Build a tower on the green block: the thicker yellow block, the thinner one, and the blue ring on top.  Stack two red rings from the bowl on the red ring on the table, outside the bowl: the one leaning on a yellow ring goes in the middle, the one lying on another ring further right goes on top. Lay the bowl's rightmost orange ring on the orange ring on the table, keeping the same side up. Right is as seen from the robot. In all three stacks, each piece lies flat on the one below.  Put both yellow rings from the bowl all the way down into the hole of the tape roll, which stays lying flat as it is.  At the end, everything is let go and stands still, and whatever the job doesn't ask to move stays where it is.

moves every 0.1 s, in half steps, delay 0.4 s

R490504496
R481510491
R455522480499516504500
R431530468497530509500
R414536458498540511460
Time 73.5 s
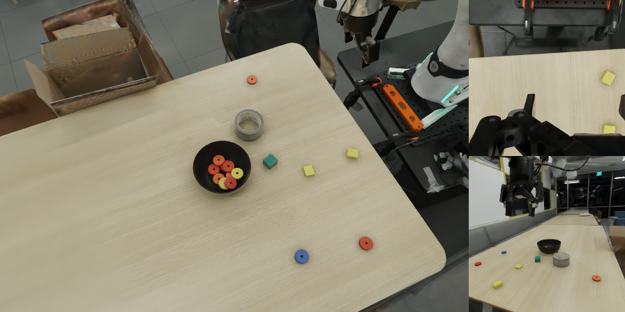C563 R573666409525597507532499405084e665560434

R405540455498544511460
R411536461499540510462
R409536459499542510472
R406536457500542511481
R412532459499540510490
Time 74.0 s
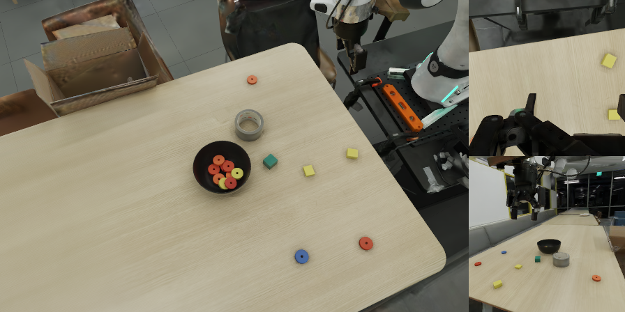C563 R565670406521598504521499402077e660560432

R411534458502540510500
R408536458502542510500
R412534459502540510500
R409536459502540510500
R408536458502540510500
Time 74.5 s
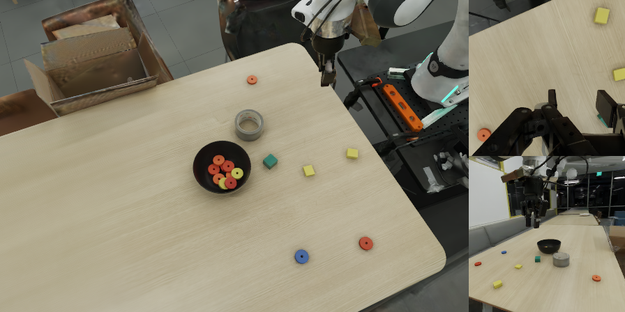C563 R551677399515599499497500400044e647561428

R411534461502538510500
R409536459503540511500
R407536459505540510500
R411534461506538511500
R408536458507538510500
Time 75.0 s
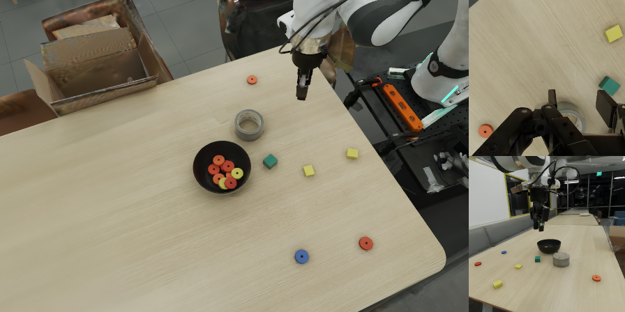C563 R538684393508600498474500403044e635564424

R405538458509540511500
R410536462507536510500
R405538461509538511500
R401538462509540511500
R407536465510538510500
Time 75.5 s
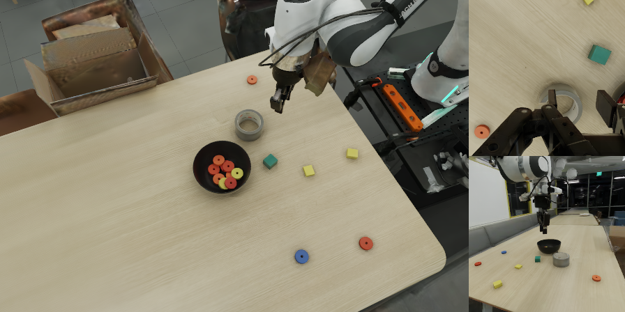C563 R524691387503600498452500412044e624569420

R402536464510538510500
R401538462512538511500
R405536467512536508500
R407538465513538507500
R404538465514540505500
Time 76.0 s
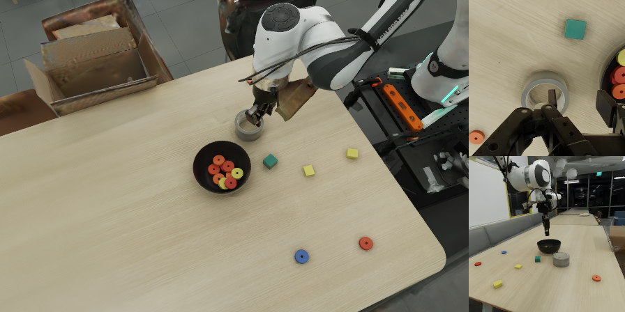C563 R511697380498600502433500426044e612576414

R410534468514538505500
R407534465516538507500
R410534468516538507500
R414532469516536507500
R433522478513526504500
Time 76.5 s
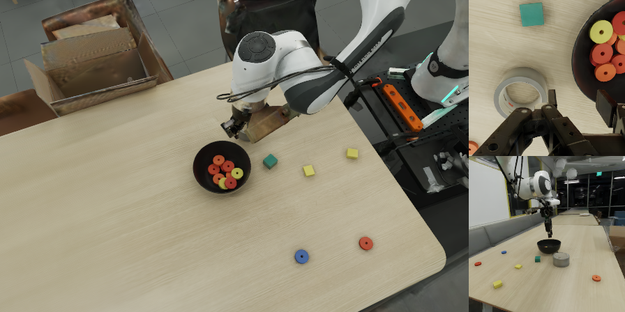C563 R497704374495600508418500443044e602588407

R447526483510524504500
R459526489510522504500
R466524493510520504500
R471522493509518503500
R476516491509514503500
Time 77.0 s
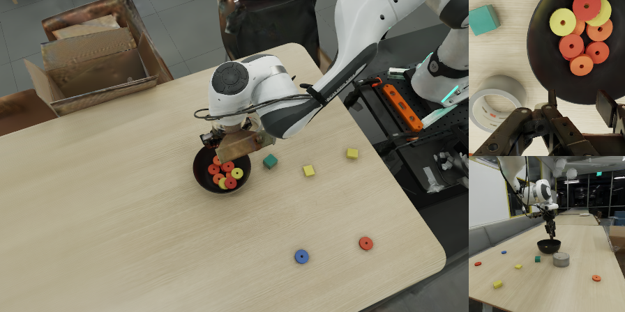C563 R485711368495599515408501461044e594603399

R481514494506510503500
R486512495504508501500
R489512498504506501500
R490512499
R493508499
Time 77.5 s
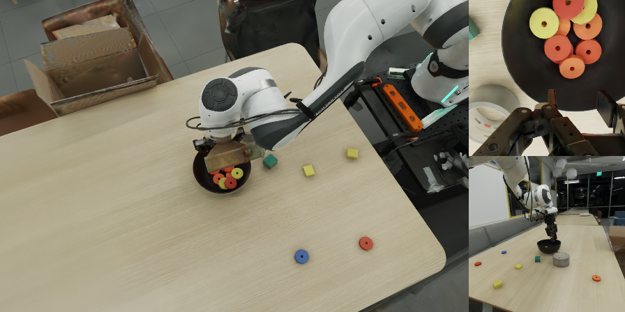C563 R481716367496598519405502470044e591612397

R496504499
R496498499
R496494499
R494492497
R496492499
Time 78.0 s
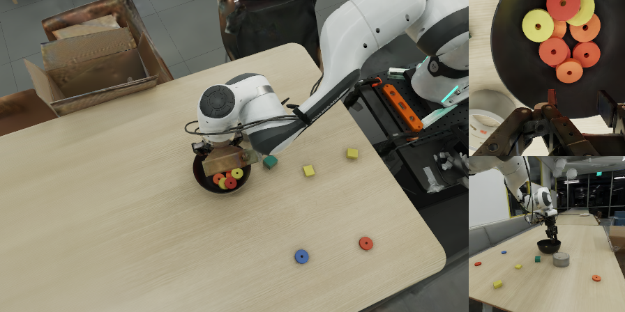C563 R480720367496598520404502471044e589616396

R496494499
hold
hold
hold
hold
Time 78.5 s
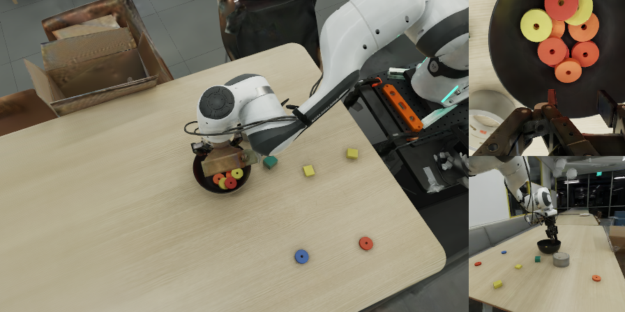C563 R480719367495598520404501472044e589616396

hold
hold
hold
hold
R503514500491498497500
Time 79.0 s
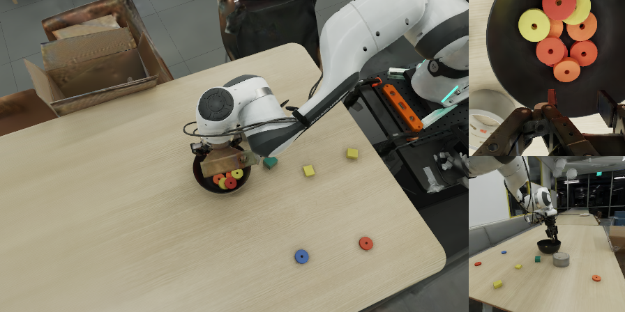C563 R480719367495598521404501473044e589618396

R506528500486496495500
R506540500479496494500
R506550500473492494500
R503550500479492497500
R503546500483492498500
R503536494489494500500
R504528490492494500500
R504524490492494500500
R503516491493494502500
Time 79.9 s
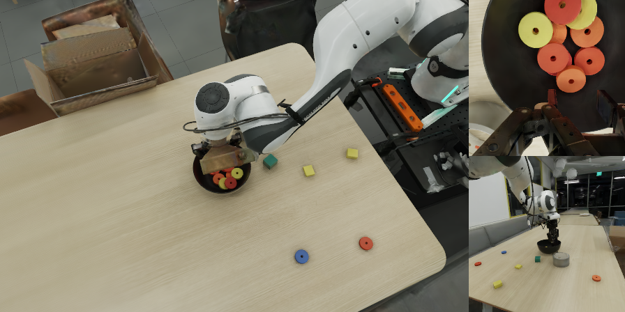C563 R480726368499599513404502473044e587619398

R500512492493494502500
R501508493493494502500
R501506493493494502500
R501504493493494502500
R501504493494494500500
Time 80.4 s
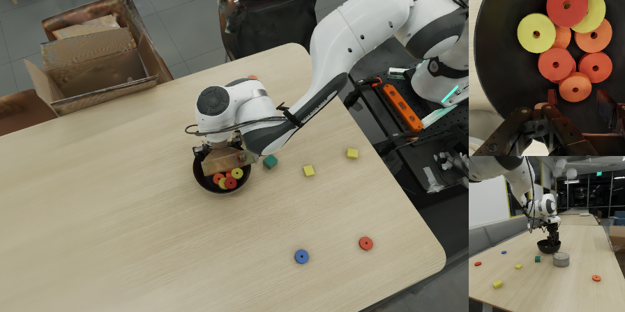C563 R480730368499599512404502472044e587621398

R503504497494496500500
hold
R503504503
R504504501
R506506500
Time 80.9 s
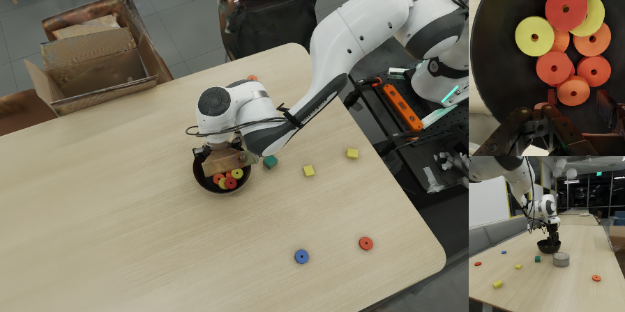C563 R480731367498599511404501471044e587621398

R504508498
R503506500
hold
hold
hold
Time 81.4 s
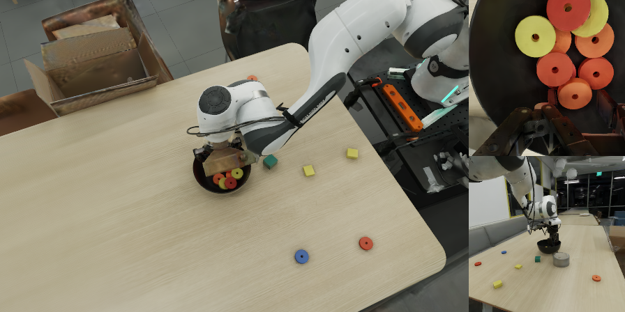C563 R480733367498600509405501470044e586621399

hold
R499500499500500500460
R499500499500500500460
R499500499500500500460
R499500499501500499465
R499500499501500499465
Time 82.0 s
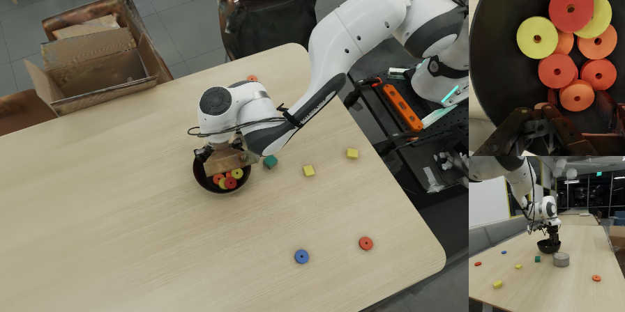C563 R481734367498600509405501470044e586621399

R499500499501500499465
hold
hold
hold
hold
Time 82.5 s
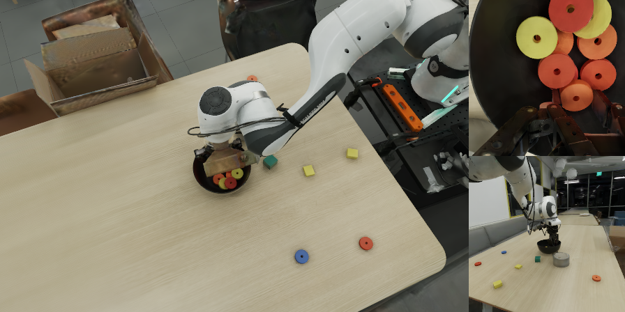C563 R481733367498600509405501470036e586621399

R500490500
R500478500
R500448500
R501422501501496501490
R511396527501490501490
R523378552504484501490
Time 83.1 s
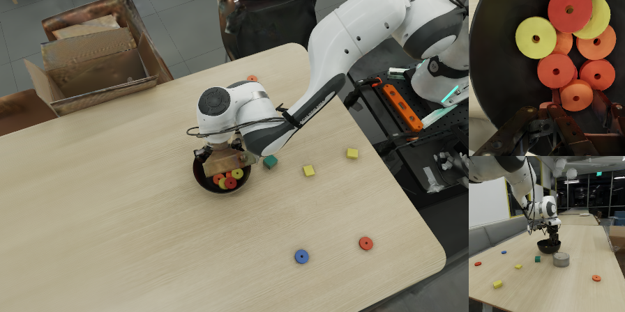C563 R480733367499600509405501470036e586621399

R541402582506482500490
R556434604507482498490
R564464617508484500490
R564484617507484501490
R565490615506484503490
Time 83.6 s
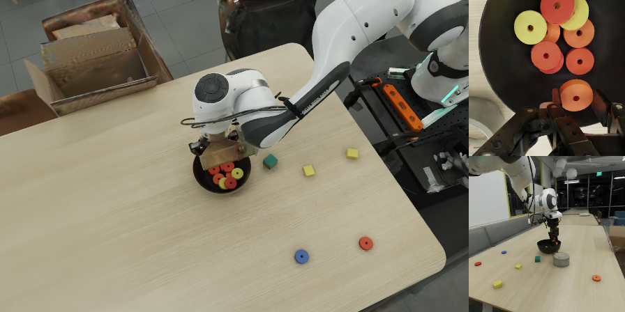C563 R478721368496600508406499465036e588616400

R566490611506482503490
R565484609504482504490
R565482607504482504490
R565480607503482506490
R565480604504482507490
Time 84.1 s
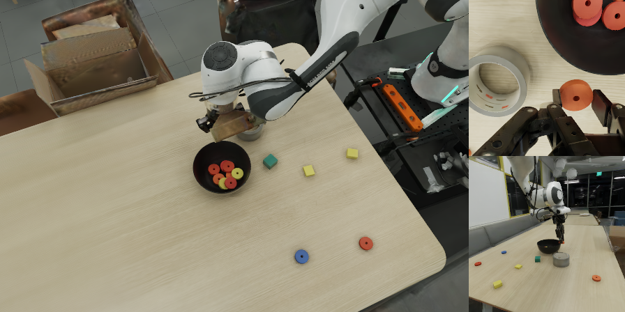C563 R483716386497599511410502457036e592602406

R565482604504482507490
R566482602506482505490
R566482602504482504490
R564482601503482506490
R563482600503482506490
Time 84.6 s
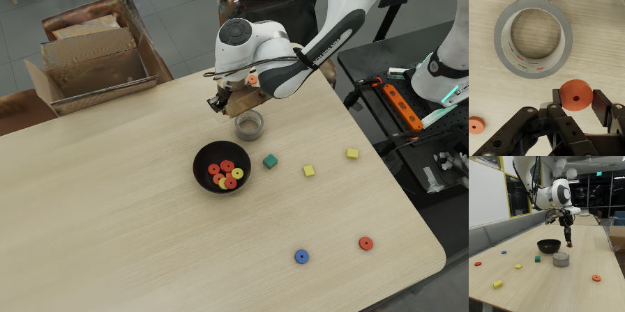C563 R489716404494599512414501448036e596593413

R563482600503482506490
R562482598503482506490
R561482595503482506490
R561482595503480506490
R558484587502480507490
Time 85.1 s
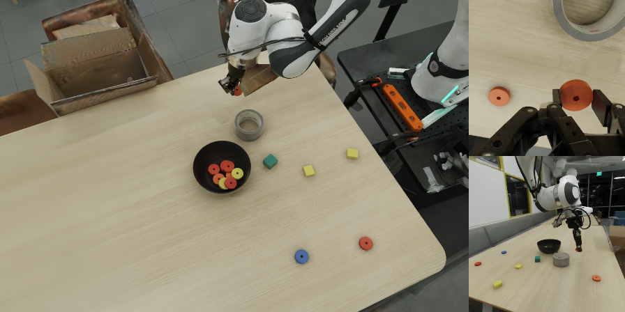C563 R495715422492599514420502441036e600586419

R555484576502482507490
R549484551502486507490
R542494534503488506490
R536504523503488506490
R532510519503488506490
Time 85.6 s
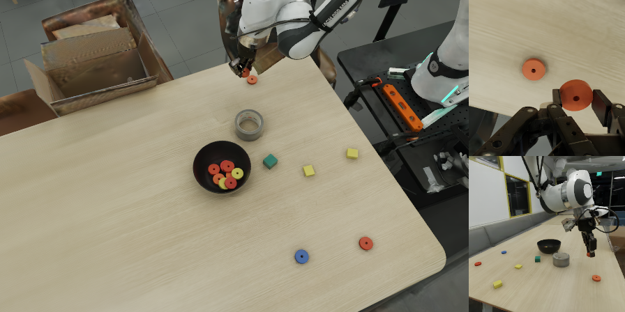C563 R501715440489598514426501433036e603582426

R530512520502488504490
R528508517502490504490
R522510512502494504490
R519512506502496504490
R516516501502496504490
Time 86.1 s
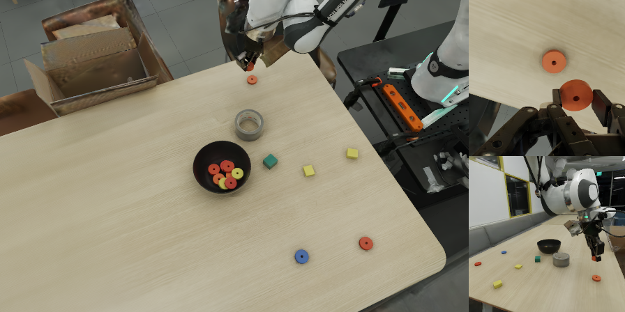C563 R504716446487598514429501429036e604580428

R514520502502496504490
R514518502
R513512501
R513506501
R511500502
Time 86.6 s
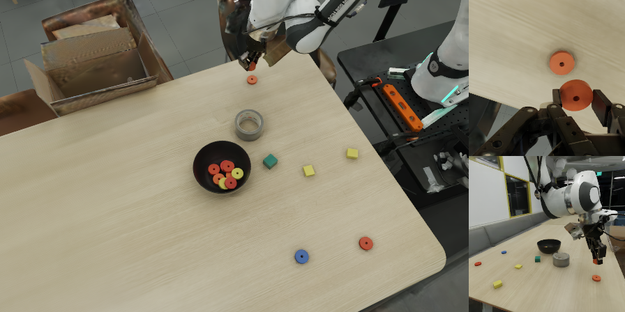C563 R506718448487598514431501428036e604581429

R511498502
R511498502
R513498501
R513498501
R510494501
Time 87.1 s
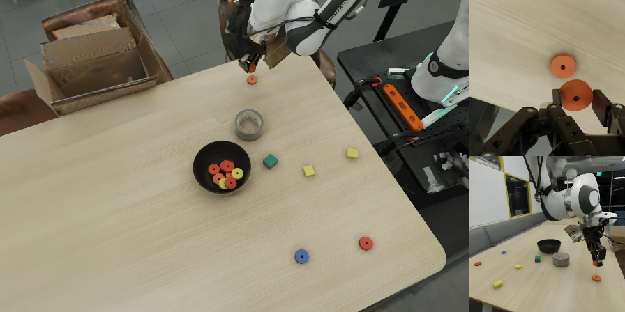C563 R506720448487598514431501427036e603582429

R506492500
R504490498
R501492499
R501496499
hold
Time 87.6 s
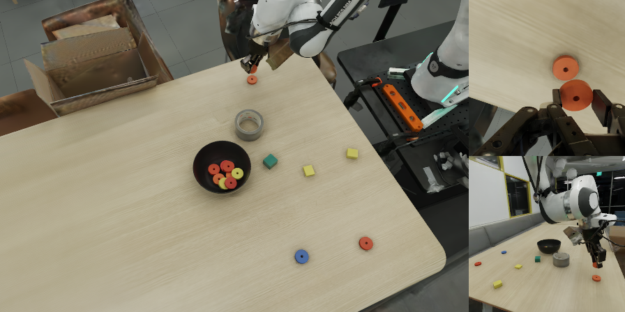C563 R507721449485598515433501426036e603582429

hold
hold
hold
hold
R501518501
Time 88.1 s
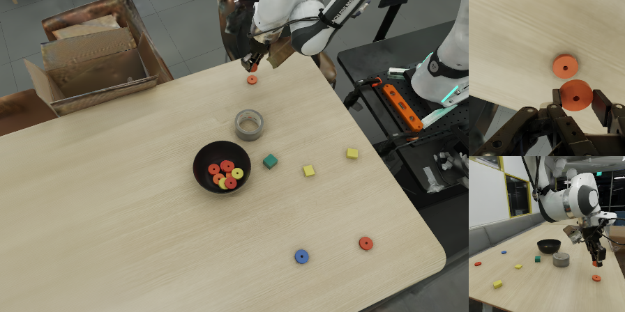C563 R508720449484598515432500426036e604581429

R501532501
R502548504499500501490
R497556506
R493550504
R490546505
R489540500
R486536501
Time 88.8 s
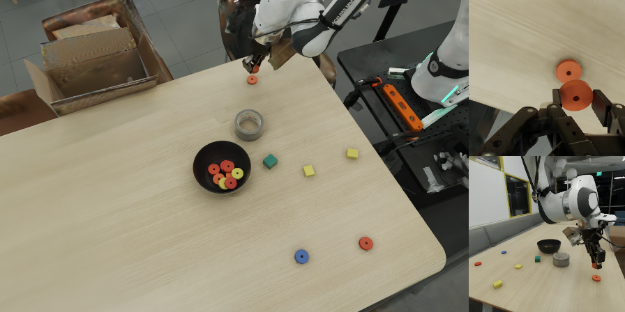C563 R509722449485598515432501427036e603581429

R484534499
R483528501
R483528501
R480528501
R480524501
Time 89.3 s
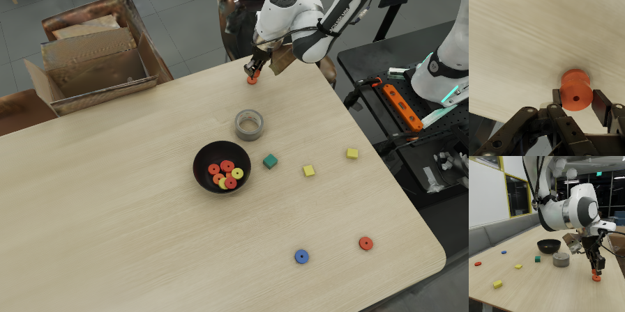C563 R510728449485598515432501426036e600584429

R480524501
R479522502
R479520502
R477518501
R477516501
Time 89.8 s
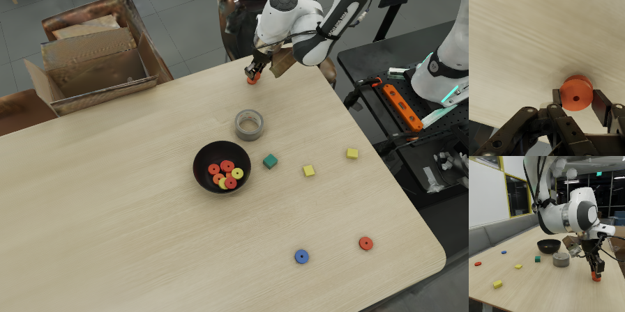C563 R511731449485598515432501426036e599586429

R479514499
R480514501
R480514501
R483514501
R487510502
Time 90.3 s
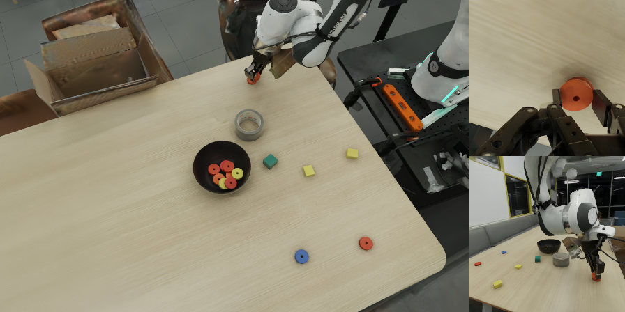C563 R511732449485598515432501426036e598587429

R492506500
hold
hold
R501496499
R503496500
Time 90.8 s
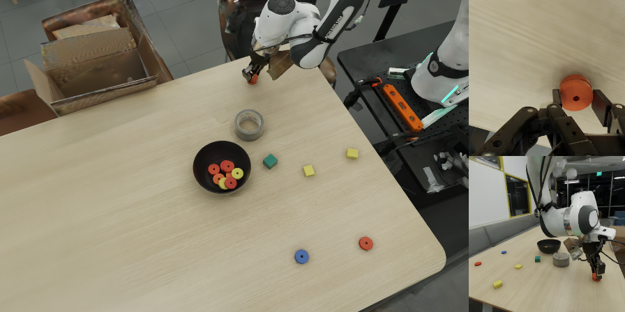C563 R509734450484598514432500426036e597588430

R506496500
R506496500
R506496500
R506496500
R506496500
R506496500
R506496500500498500521
R506496500500500500521
R506496500500500500521
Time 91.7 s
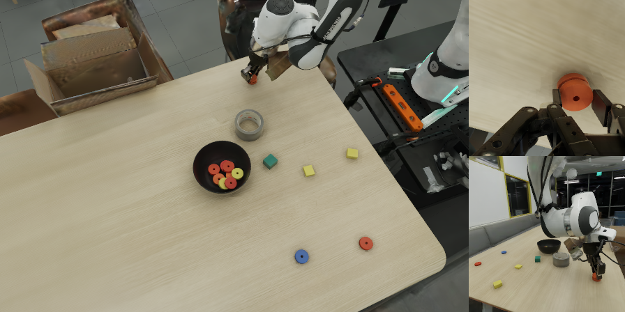C563 R507734449484598514432499427036e596589429

R504496501500500500515
R503496500500500500506
hold
hold
hold
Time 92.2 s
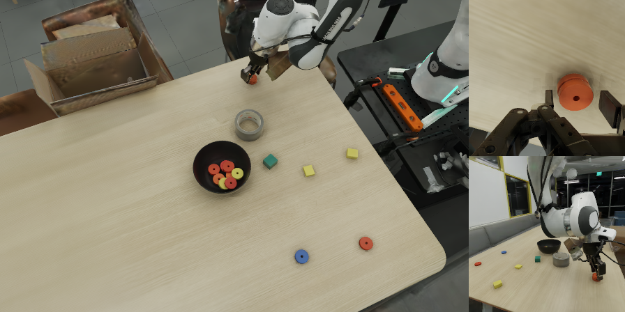C563 R508734449484598514432499426053e596589430

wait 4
R500490500
R500478500
R498454487497492497500
R499436475493482493500
R498440446490478490487
R499452425488478489487
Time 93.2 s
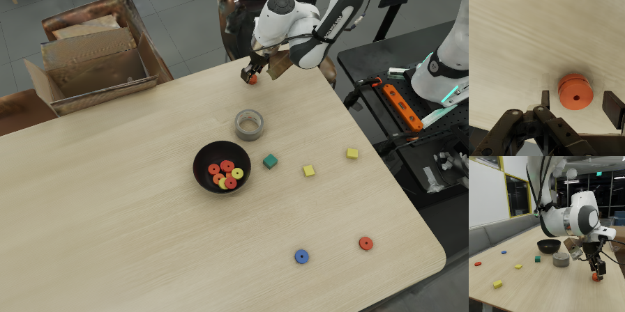C563 R508734449484598514432499426057e597588430

R495468411490480490490
R498486432493486490500
R493492431493486490500
R488494428494484489500
R481490417493482490500
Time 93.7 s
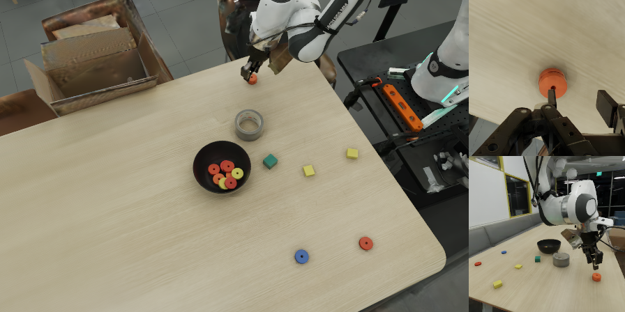C563 R507724442484598508440497420044e601583431

R482492437494486492500
R482492434494486492500
R482492431494486489500
R479492417494484489500
R479496434495488490500
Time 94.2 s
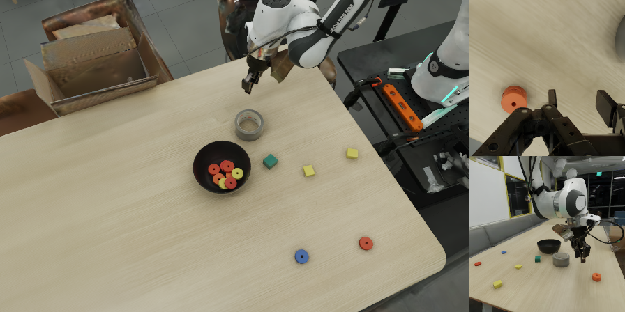C563 R506722427488599502450495414044e602582430

R478498430495486490500
R476504426494484489500
R474504413494482489500
R475508430495488490500
R473508426495488490500
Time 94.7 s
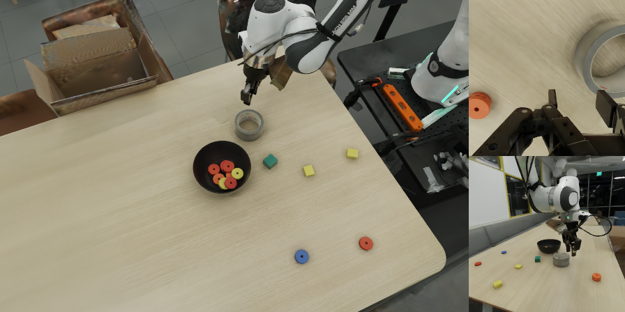C563 R505718414492600497458494409044e602582428

R475508422494486489500
R471506410495482487500
R474510432495488490500
R472510425495488490500
R472510422497486489500
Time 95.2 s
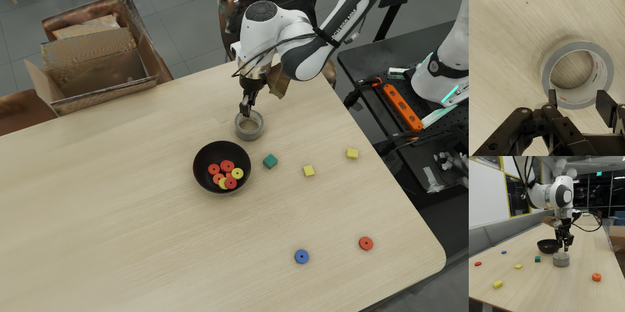C563 R504716400497600494467493406044e601584426

R471506410495482487500
R473508429497488489500
R472508425497488489500
R472510422497486489500
R469508411495484487500
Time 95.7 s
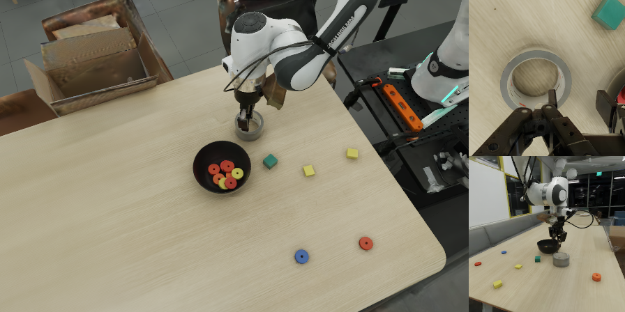C563 R502715386502600491477491403044e598587423

R472510430497488489500
R472510427497486489500
R472512430497486489500
R472512430498486487500
R473514444498490490500
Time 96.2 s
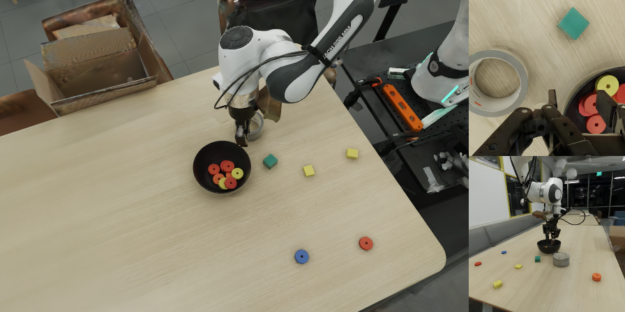C563 R500713372509599489486490401044e594593419

R473526456500490492500
R476536467500490492500
R478540474500492492500
R479540478500492492500
R481534482501496493500
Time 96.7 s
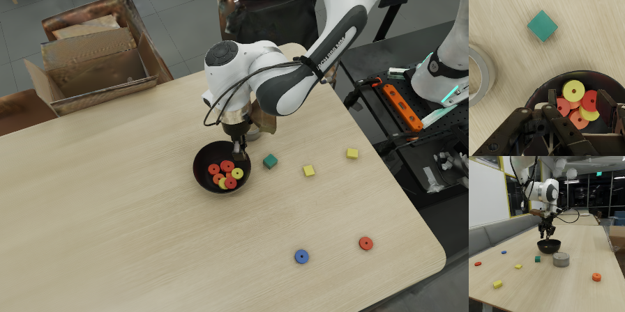C563 R499711360515598488495488401044e590600414

R483534489
R484532493
R486534498
R489536500
R489532500
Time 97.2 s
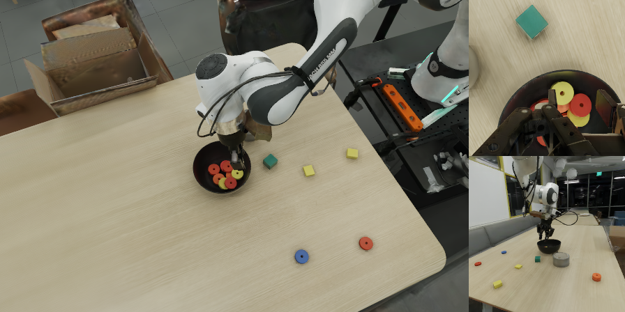C563 R498715355519597487501487401044e587607412

R487526502
R487522502
R487518502
R489516503
R489516503
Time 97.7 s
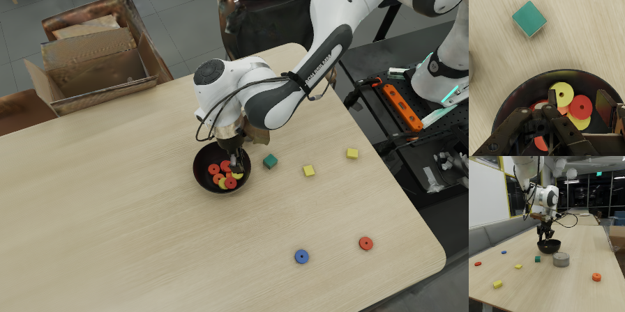C563 R497718355520597487501486401044e586610411

R490516502
R492512503
R493506504
R496500504
R497496503
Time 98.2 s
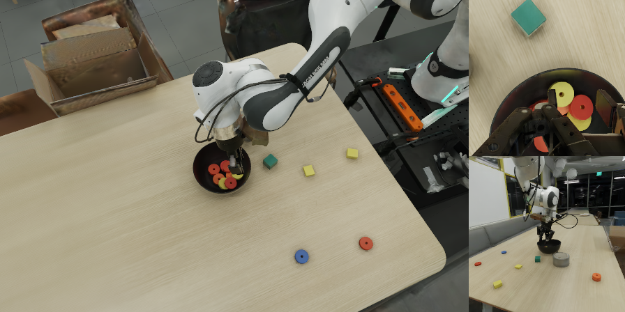C563 R497719354521597487501486401044e585611411

R500496503
R501496501
hold
R503500503
R503498503
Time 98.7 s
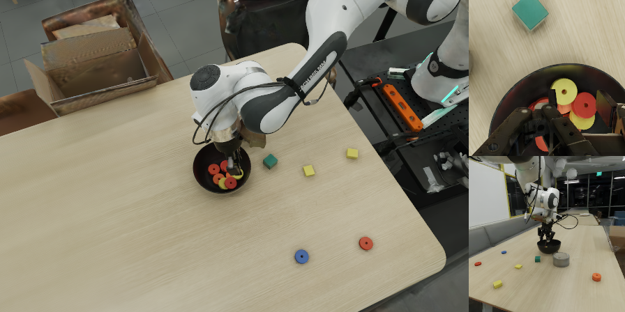C563 R495721355521597488501487401044e585614411

R503498503
R504498501
R504498501
R504510501
R504520501
R504530501497500500500
R501540501
R499544499
R494544497
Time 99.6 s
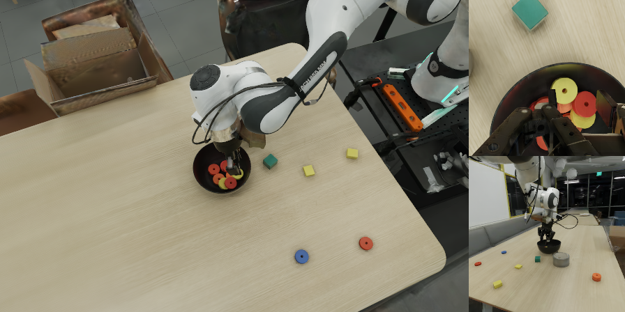C563 R495721355521597488500488401044e585614410

R493536496
R491532495
R491528495496498504500
R490522493496498504500
R490516493496498504500
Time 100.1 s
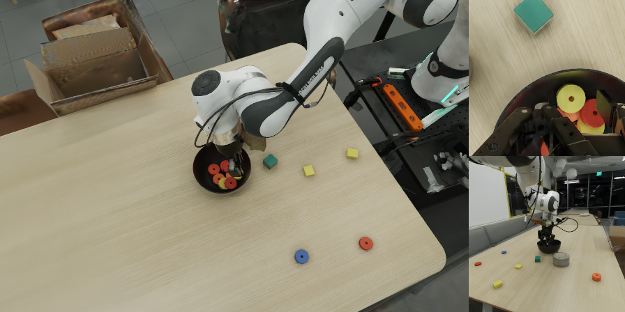C563 R497726356522597489499489401044e584616410

R490512493496498504500
R488510495496498504500
R488510495496498504500
R488514495496498504500
R491518495
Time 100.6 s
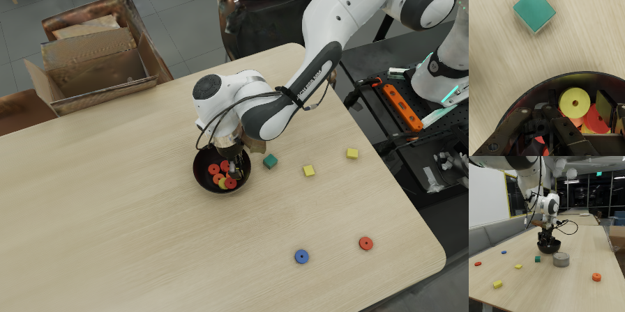C563 R497729356522597489499488401044e583617410

R494520497
R496520496
R494514497
R494510497
R494504497
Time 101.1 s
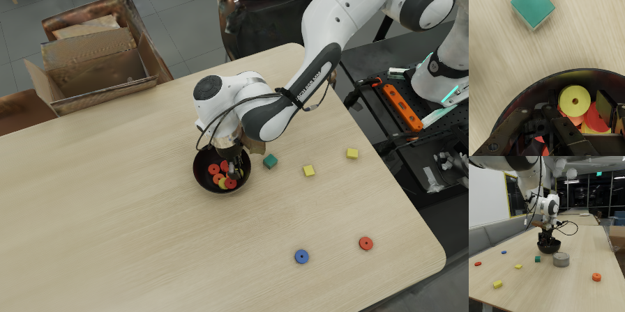C563 R496730355521597488499488401044e583618410

R493502496
R493502496
R493502496
R494502497
R494502497
